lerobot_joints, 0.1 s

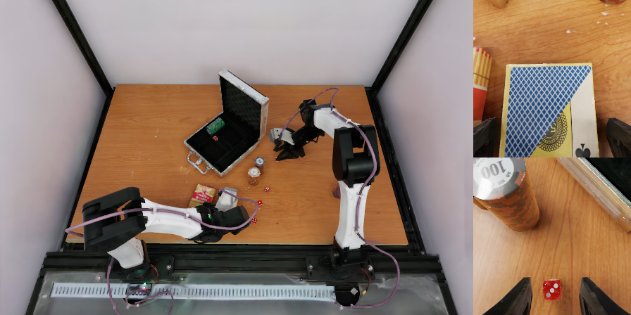R joints 9 126 93 -57 -39 -89, 391 -141 42, -10 62 -77, 99 13 -3, 34. L joints -71 92 37 -13 -33 -50, 180 46 19, 62 -13 -77, -25 -97 -3, 81. Camera -178 1 952, 52 1 -85, 0 -100 -1
{"right_j1.pos": 8.5, "right_j2.pos": 126.3, "right_j3.pos": 92.6, "right_j4.pos": -57.3, "right_j5.pos": -39.1, "right_j6.pos": -89.3, "right_grip.pos": 39, "left_j1.pos": -71.5, "left_j2.pos": 91.8, "left_j3.pos": 37.2, "left_j4.pos": -12.9, "left_j5.pos": -32.9, "left_j6.pos": -50.1, "left_grip.pos": 91}

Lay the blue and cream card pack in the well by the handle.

{"right_j1.pos": 8.3, "right_j2.pos": 125.7, "right_j3.pos": 93.6, "right_j4.pos": -58.9, "right_j5.pos": -39.8, "right_j6.pos": -90.0, "right_grip.pos": 40, "left_j1.pos": -71.1, "left_j2.pos": 91.6, "left_j3.pos": 37.6, "left_j4.pos": -12.4, "left_j5.pos": -32.4, "left_j6.pos": -49.6, "left_grip.pos": 92}
